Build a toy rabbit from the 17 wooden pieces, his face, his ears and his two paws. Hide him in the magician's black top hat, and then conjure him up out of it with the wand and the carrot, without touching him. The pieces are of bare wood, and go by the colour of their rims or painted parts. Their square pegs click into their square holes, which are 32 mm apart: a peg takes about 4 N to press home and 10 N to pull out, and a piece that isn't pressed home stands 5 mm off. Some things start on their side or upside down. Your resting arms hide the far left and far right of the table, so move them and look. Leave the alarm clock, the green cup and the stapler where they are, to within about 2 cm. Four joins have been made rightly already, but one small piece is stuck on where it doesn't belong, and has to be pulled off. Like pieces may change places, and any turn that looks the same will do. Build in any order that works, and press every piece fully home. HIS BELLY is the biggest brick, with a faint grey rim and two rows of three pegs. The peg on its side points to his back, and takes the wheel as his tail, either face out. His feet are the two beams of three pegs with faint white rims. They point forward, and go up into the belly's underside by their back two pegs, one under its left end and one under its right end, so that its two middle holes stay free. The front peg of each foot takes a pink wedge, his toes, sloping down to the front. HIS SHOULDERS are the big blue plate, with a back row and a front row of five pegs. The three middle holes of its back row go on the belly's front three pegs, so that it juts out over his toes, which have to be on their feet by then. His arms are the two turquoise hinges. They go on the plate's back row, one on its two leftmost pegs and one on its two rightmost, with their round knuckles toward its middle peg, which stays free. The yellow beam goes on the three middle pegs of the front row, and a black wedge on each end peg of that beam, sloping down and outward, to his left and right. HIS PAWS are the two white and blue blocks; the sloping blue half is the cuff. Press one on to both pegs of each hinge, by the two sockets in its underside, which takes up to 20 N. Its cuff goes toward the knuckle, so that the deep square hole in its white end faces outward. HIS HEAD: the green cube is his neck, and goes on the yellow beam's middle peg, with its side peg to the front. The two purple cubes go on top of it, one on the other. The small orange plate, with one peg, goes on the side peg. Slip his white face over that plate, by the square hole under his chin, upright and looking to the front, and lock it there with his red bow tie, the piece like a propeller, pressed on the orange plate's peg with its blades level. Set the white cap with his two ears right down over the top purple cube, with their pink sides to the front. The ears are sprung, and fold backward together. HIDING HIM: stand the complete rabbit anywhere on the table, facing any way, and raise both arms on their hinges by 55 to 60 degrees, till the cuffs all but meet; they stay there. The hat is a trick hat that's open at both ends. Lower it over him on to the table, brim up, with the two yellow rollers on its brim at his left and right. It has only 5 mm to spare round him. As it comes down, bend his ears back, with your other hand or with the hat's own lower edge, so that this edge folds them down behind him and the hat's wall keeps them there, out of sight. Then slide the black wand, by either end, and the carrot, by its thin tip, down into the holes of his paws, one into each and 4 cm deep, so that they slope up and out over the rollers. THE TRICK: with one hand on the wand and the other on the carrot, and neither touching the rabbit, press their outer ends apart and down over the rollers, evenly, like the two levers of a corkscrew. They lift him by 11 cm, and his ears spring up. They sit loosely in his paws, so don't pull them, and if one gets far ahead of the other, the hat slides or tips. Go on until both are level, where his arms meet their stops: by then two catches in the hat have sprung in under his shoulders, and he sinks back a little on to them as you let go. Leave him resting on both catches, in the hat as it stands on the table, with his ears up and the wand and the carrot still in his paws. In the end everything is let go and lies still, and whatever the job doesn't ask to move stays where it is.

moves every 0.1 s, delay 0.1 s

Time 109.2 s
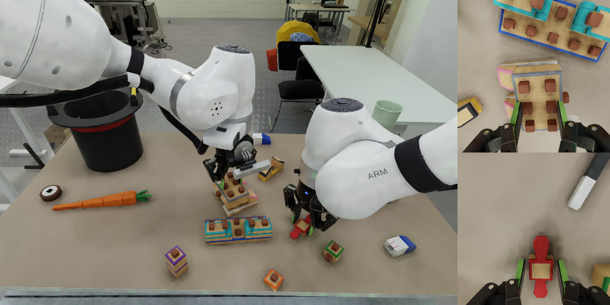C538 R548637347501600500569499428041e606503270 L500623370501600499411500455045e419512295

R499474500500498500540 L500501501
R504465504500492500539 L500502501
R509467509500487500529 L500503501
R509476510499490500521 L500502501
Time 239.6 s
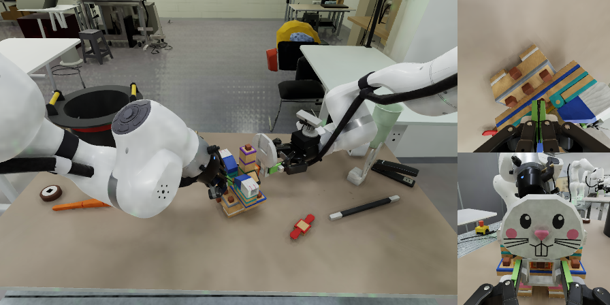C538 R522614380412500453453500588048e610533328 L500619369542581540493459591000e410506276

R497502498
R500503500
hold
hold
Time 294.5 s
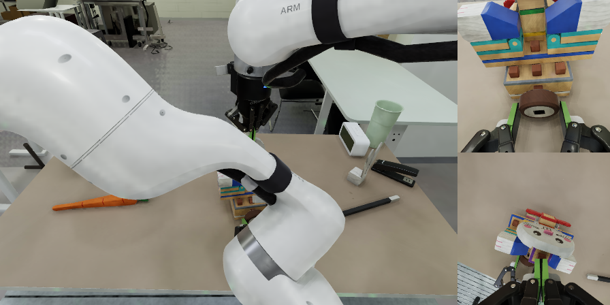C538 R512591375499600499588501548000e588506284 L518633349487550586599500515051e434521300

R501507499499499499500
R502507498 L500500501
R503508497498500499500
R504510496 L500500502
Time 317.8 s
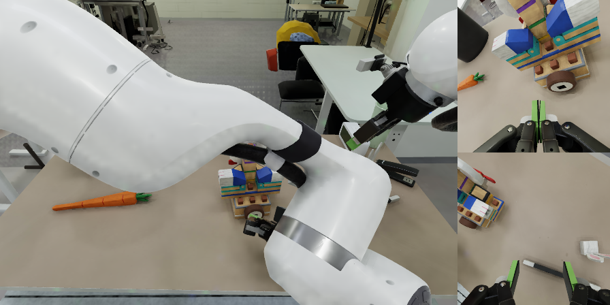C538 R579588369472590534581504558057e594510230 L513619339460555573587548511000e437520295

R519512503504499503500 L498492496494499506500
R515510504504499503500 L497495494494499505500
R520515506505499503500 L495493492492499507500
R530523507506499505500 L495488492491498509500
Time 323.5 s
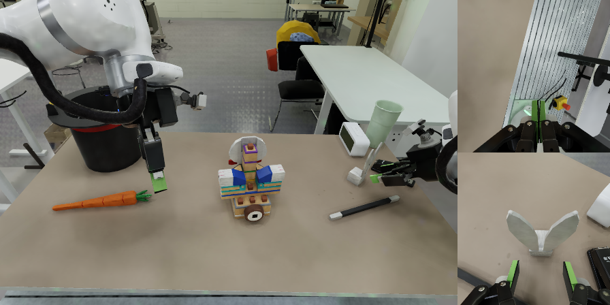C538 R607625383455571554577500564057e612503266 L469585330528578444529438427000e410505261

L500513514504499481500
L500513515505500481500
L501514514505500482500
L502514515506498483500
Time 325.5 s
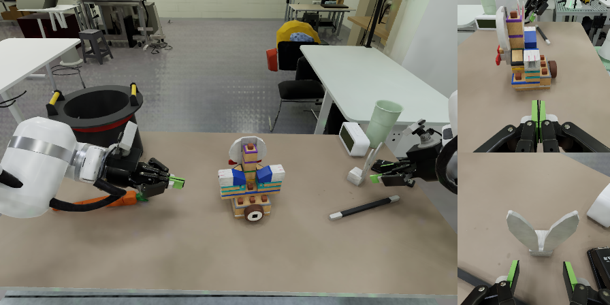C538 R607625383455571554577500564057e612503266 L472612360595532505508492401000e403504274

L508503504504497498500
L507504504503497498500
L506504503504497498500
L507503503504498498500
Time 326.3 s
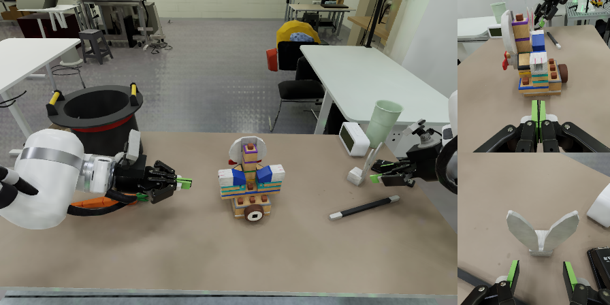C538 R607625383455571554577500564057e612503267 L476615362595527513514500401000e403505277

hold
R496507504
R493514509
R494513509
R498506506
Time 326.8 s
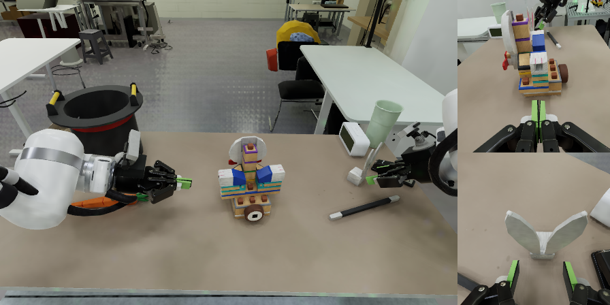C538 R605629385455572554577500564057e610503271 L476615362595527513514500401000e403505277

R496504506
R493512509
R492515511
R493512511
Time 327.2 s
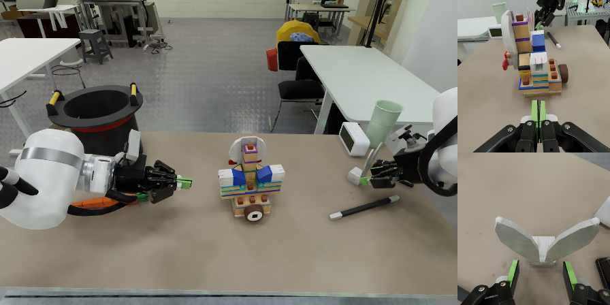C538 R603633388455571554577500564057e608504277 L476614362595527513514500401000e403505277

R496505506
R498504503
R499502502500500500460
R499501502500500500460
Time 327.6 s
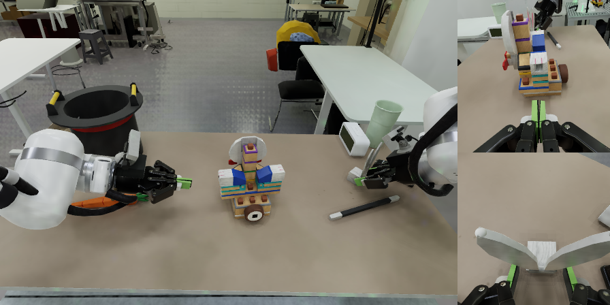C538 R602635389455571554577500564054e606504281 L476614362595527513514500401000e403505277

R499501501500500500460
R500501501500500500460
R500501501500500500462
R500501501500500500462
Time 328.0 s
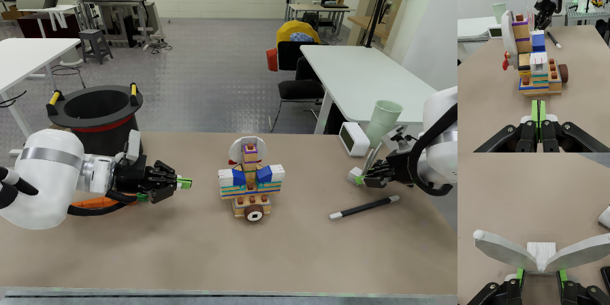C538 R602634390455571554577500564038e606504282 L476614362595527513514500401000e403505277

R500501501500500500462
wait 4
R500497499
R500493499
R500485499
R500478500
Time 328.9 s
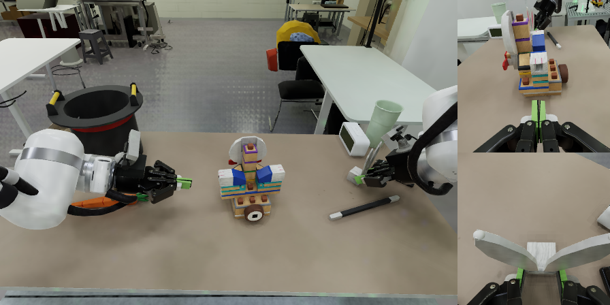C538 R602633390455571554577500564038e606504281 L476614362595527513514500401000e403505277

R500476499
R500477498
R499486498
R500494499
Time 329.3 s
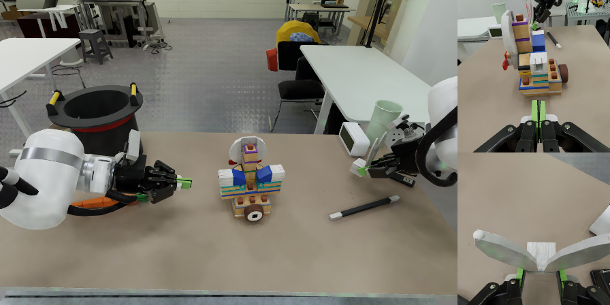C538 R602624390455571554577500564038e609503273 L476614362595527513514500401000e403505277

hold
R500498500
R499496501
R499497500
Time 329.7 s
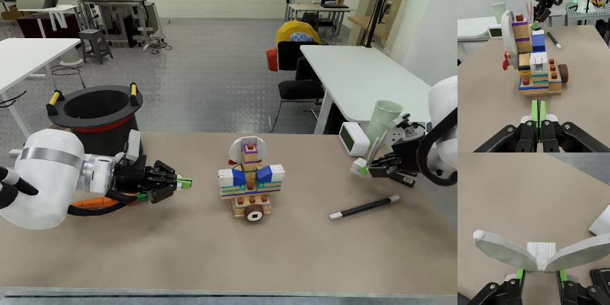C538 R602625390455571554577500564038e609503272 L476614362595527513514500401000e403505277

R500498500
hold
hold
hold
hold
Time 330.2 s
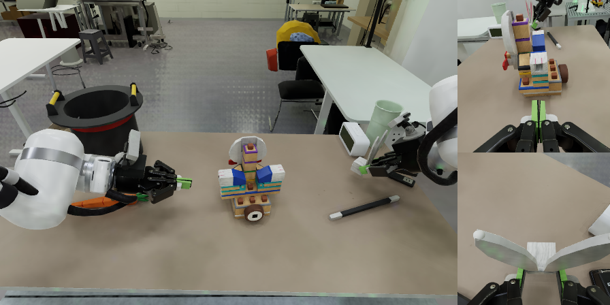C538 R602624390455571554577500564038e609503271 L476614362595527513514500401000e403505277

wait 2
R493488502500502500490
R485476505500503500490
R476463507500505499490
R474462507499507499490
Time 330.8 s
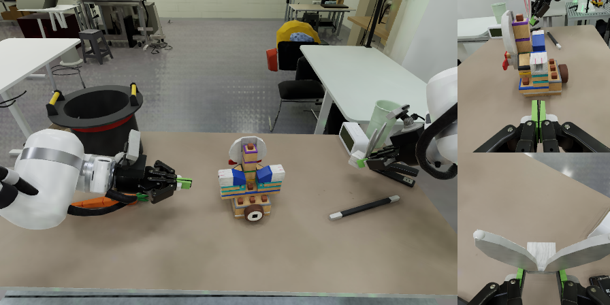C538 R596615392457571556580501560038e610503266 L476614362595527513514500401000e403505277

R471460507499507499490
R468460506499507499490
R465463503499507499490
R461466500499507499490
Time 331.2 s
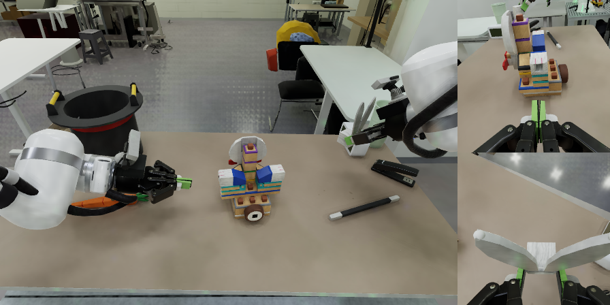C538 R583597395463571560586500552038e608503256 L476614362595527513514500401000e403505277

R458471496499508499490
R457473495499508499490
R462480494499506499490
R469484495499505499490
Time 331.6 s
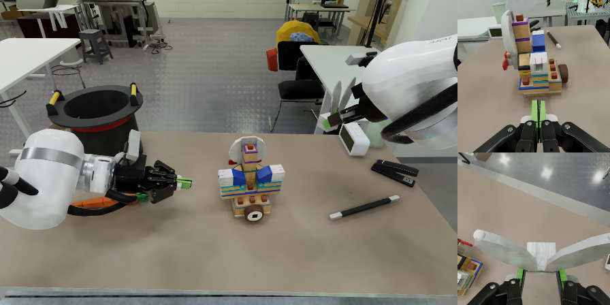C538 R566587393469572562590500544038e602504249 L476614362595527513514500401000e403505277

R472486495499505500490
R482492497500503500490
R481493496500503500490
R477491496500505500490
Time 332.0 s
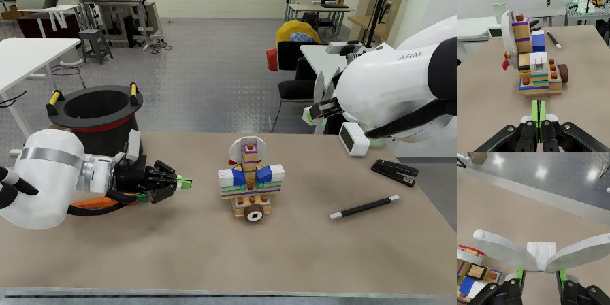C538 R556582392473572564593501538038e594506244 L476614362595527513514500401000e403505277

R464486493500505499490
R479493494500503499490
R484495496500503500490
R476493495500504500490
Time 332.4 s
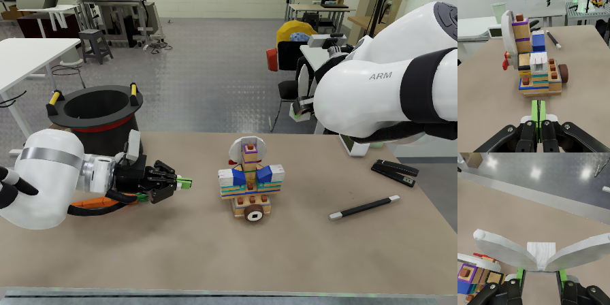C538 R546578389477572566595500533038e587508239 L476614362595527513514500401000e403505277

R463489490500505500490
R479494493499504500490
R483497494500503500490
R476498492500504500490
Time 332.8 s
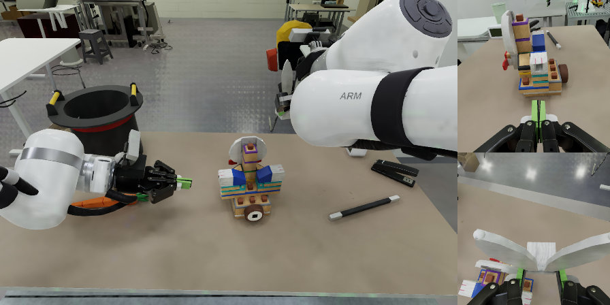C538 R535574386480572567596500528038e582510236 L476614362595527513514500401000e403505277

R463496486501505499490
R479497491500503499490e490506492
R485504491500503500490e494505494
R482510487499504501490
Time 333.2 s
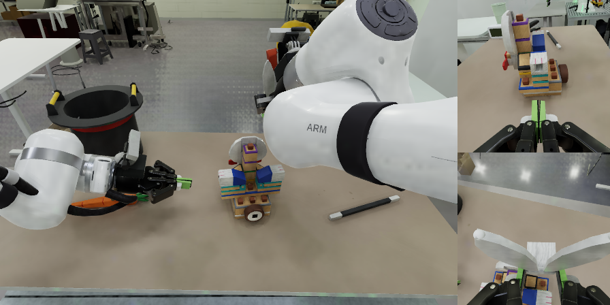C538 R525574382485572568597499523038e576514231 L476614362595527513514500401000e403505277

R474511481501504500490
R482506486501503500490
R491509494
R494513496499502501490
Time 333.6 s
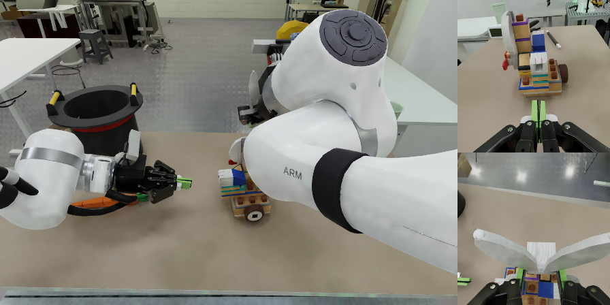C538 R517578376488571569598500518038e572518227 L476614362595527513514500401000e403505277

R492514495
R493510496
R495507497501501500490
R497506498
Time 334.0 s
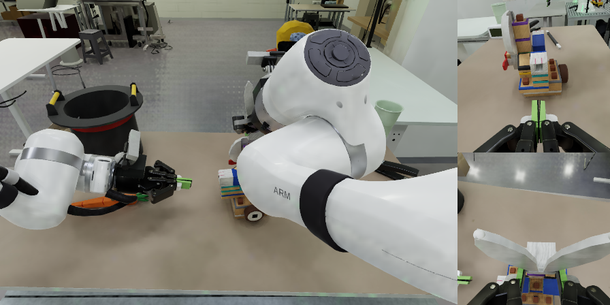C538 R515582374489571569599500516038e570519227 L476614362595527513514500401000e403505277

R496506497
R496506498500501501490
R496507498
R496505498
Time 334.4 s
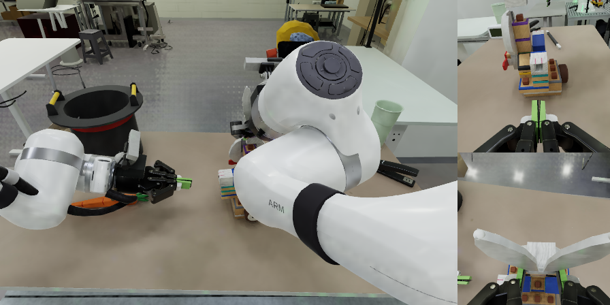C538 R514584373490571570599499515038e569519226 L476614362595527513514500401000e403505277

R497502499
hold
hold
hold
hold
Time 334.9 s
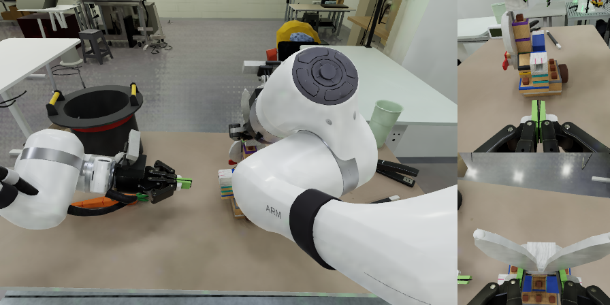C538 R514585373490571570599499515038e569520226 L476614362595527513514500401000e403505277

hold
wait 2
R499502500
R499504500
R500506500
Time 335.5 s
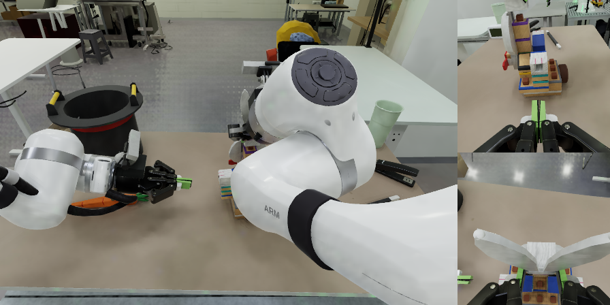C538 R513586373490571570599500515038e568520226 L476614362595527513514500401000e403505277

R500507500
R500507500
R500506500
R500505500
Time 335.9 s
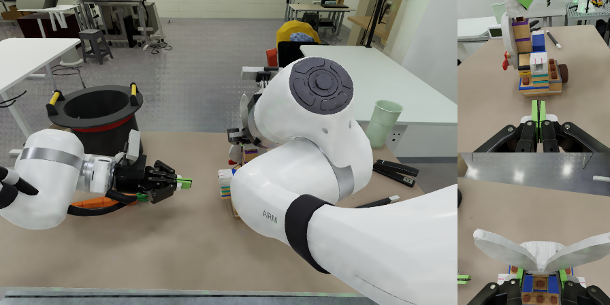C538 R513588373490571570599500515038e568520227 L476614362595527513514500401000e403505277

R500504500
R500503500
R500502500
R500502500
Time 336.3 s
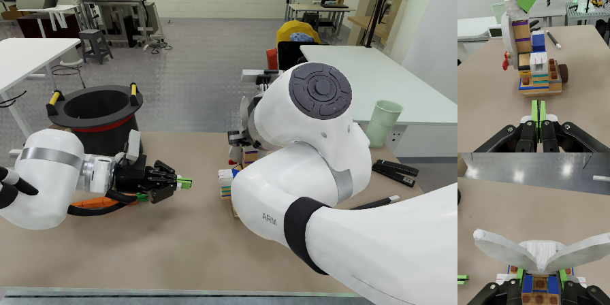C538 R513590373490571570599500515038e568519228 L476614362595527513514500401000e403505277

R500503500
R500503500
R500503500
R500502500
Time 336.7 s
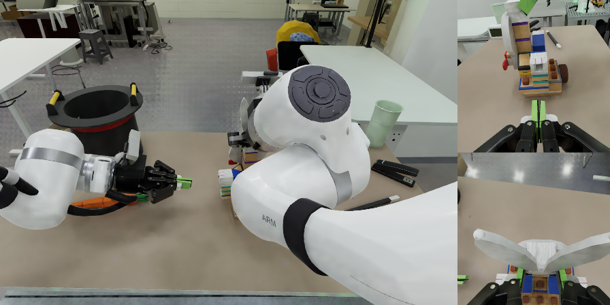C538 R513590373490571570599500515038e567519228 L476614362595527513514500401000e403505277

R500503500
R500503499
R500503499
hold
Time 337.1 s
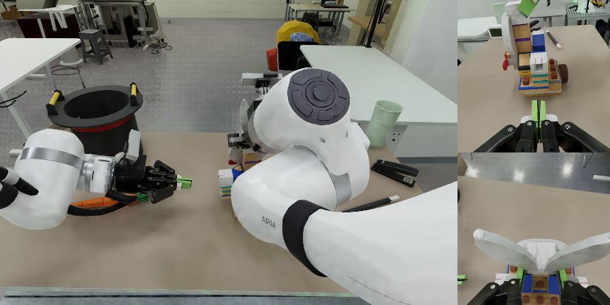C538 R513591373490571570599500515038e567519228 L476614362595527513514500401000e403505277

hold
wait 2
R500503500
R500505500
R500507499
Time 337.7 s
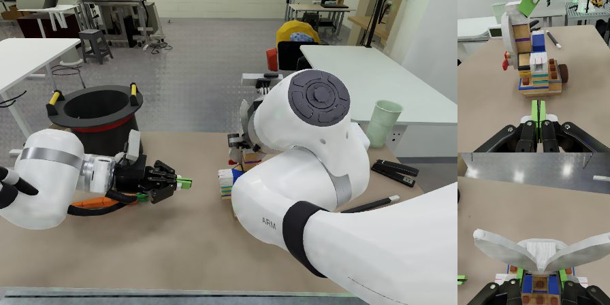C538 R513591373490570570599500515038e567519229 L476614362595527513514500401000e403505277

R500509499
R501508499
R501506500
R501504500
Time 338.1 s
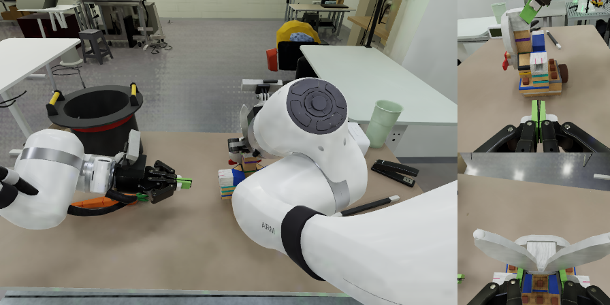C538 R513595373490571570599500515038e567519229 L476614362595527513514500401000e403505277

R501504499
R501504499499501500490
R501506499
R501506499
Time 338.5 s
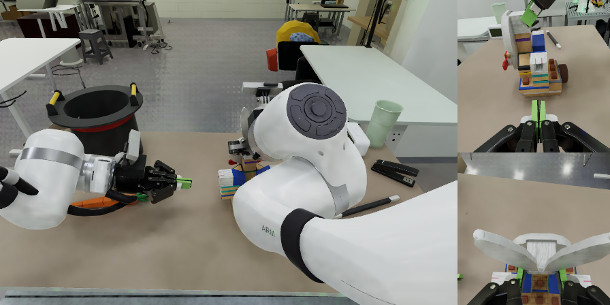C538 R514596373490571570599500514038e566519230 L476614362595527513514500401000e403505277

R502507498498500499490
R503509497
R503509497
R503509497
R503509497
R503509497
R503509497
R503509497
R503509497
R503509497
R503509497
R503509497
R503509497
R503509497
R503509497
R501504498499500499490 L513501501
R500500500500500500490 L525502502
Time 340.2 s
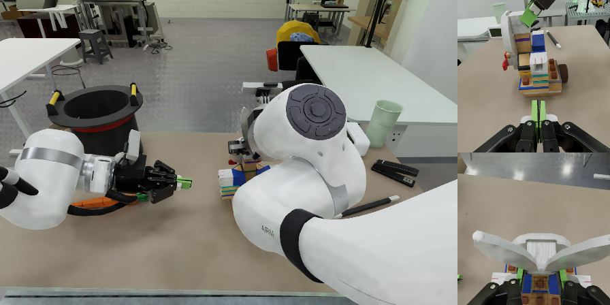C538 R513596373490571570599500514038e566519230 L477614362595527513514500401000e403505278

R500500500500500500514 L534509505
R500500500500500500509 L532514507
R500500500500500500509 L523513507
L511506505
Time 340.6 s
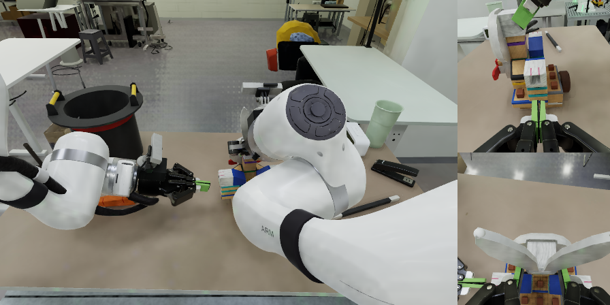C538 R513596372490571570599500515047e566519230 L490619363595527513513500401000e404506284

L501500502
R502490490
R503480480
R504477474494495499460
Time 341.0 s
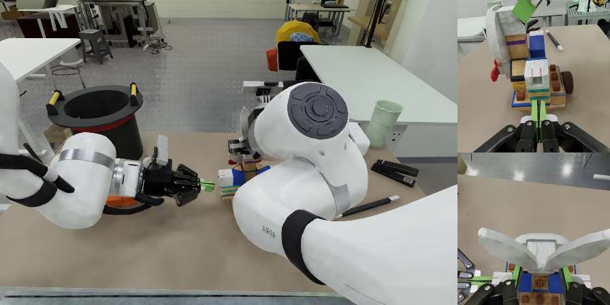C538 R514592369490571570599500514047e570518228 L490619363595527513514500401000e404507286

R505482478489491498460
R511487487485488500460
R512489488485487500465
R512492483486485501475
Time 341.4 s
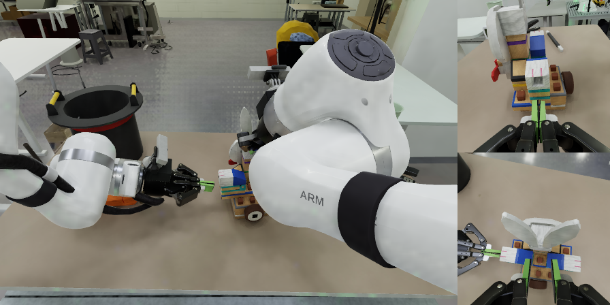C538 R517587363482581556596502527021e581516225 L490619363595527513514500401000e404507286

R513492484488485502484
R516497489488485504493
R518501492488484504500
R518505495489483505500
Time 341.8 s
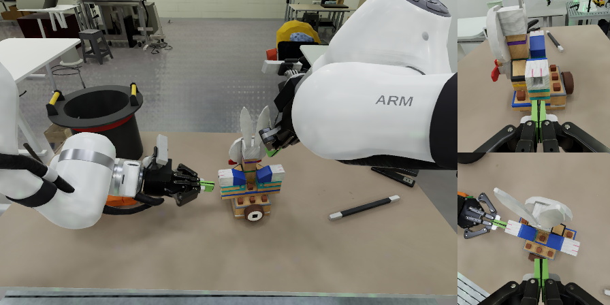C538 R524585357468589533586513548000e594510230 L490619363595527513514500401000e404507286

R517506497491484506500
R516509500492484507500
R515510501492484508500
R514510503493484510500
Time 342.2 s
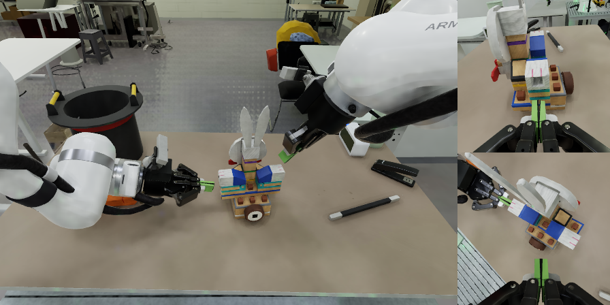C538 R531589357454588512571528565000e601507240 L490619363595527513514500401000e404507286

R514509504494484510500
R513511503495484511500
R512511504496484512500
R511512506498485513500
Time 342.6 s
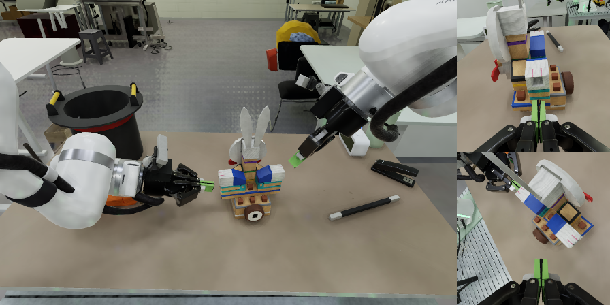C538 R537594358440580494549543576000e603504252 L490619363595527513514500401000e404507286

R511512507499486514500
R509512507500487515500
R510513507501488515500
R508514508503489515500
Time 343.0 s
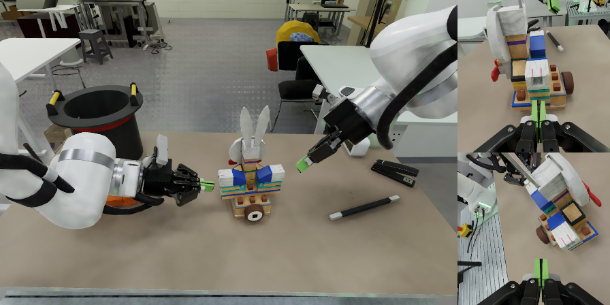C538 R541600361428568483527549583000e603503265 L490619363595527513514500401000e404507286

R507514509505490516500
R505515510507491516500
R505515510508492516500
R503514510510494515500
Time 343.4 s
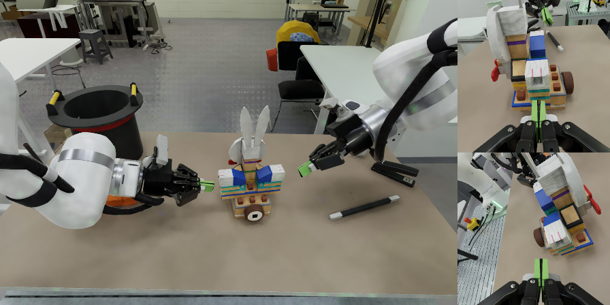C538 R544608365417550476501544590000e601505282 L490619363595527513514500401000e404507286

R503514510511495515500
R502515510512496514500
R502516511514497513500
R500516511515498511500
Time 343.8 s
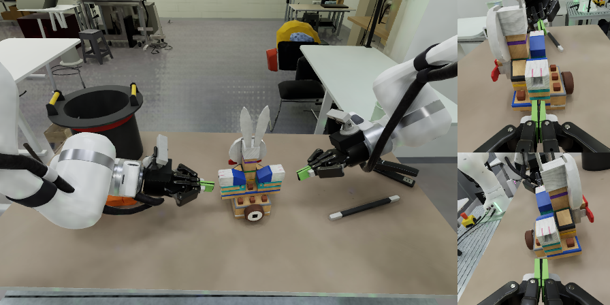C538 R545615369409537480488525596000e600508294 L490619363595527513514500401000e404507286

R499513508514499510500
R498508505509499506500
R494503502505500503500
R490498500504500502500
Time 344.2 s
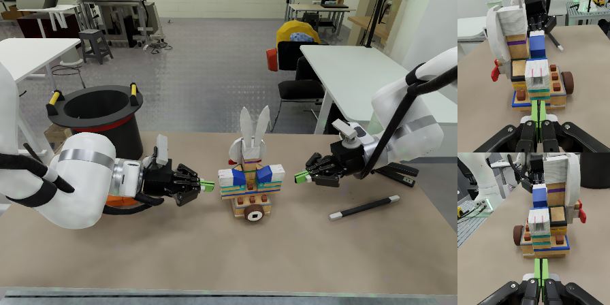C538 R545619371406531484486510599000e600511301 L490619363595527513514500401000e404507286

R489498498504500502500
R492500497503500502500
R493499499503500502500
R493499499503500501500
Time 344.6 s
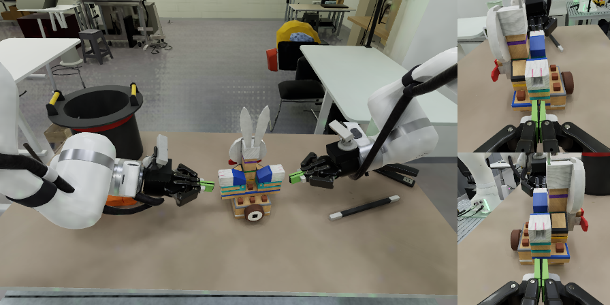C538 R541619371405529485486504599000e599511300 L490619363595527513514500401000e404507286

R492500499503500501500
R494499498
R497499499
hold
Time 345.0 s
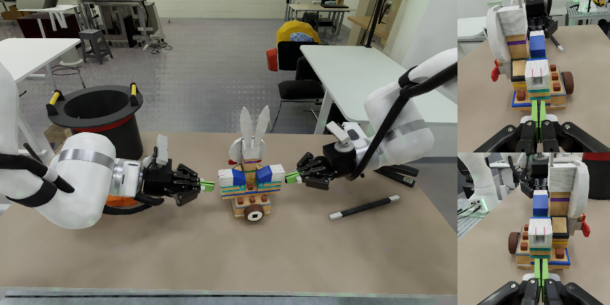C538 R539619371405528486486502599000e598511300 L490619363595527513514500401000e405507286

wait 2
R495499498 L506500501
R489499497501499501500 L511500501
R489499497 L512500502
R494499499 L507500502
